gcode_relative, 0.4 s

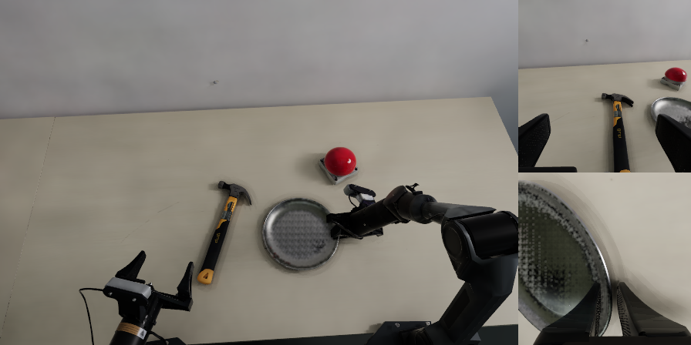R 285 -166 17, 5 46 -89, -11 -88 -46, 15. L 179 241 199, 92 -30 -24, -29 -95 6, 100. Camera -36 60 956, 48 -3 -88, -6 -100 0

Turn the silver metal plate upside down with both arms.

T1 G91 G1 X-0.2 Y1.7 Z0.6 A0.2 B-0.1 C0.0 S0.0
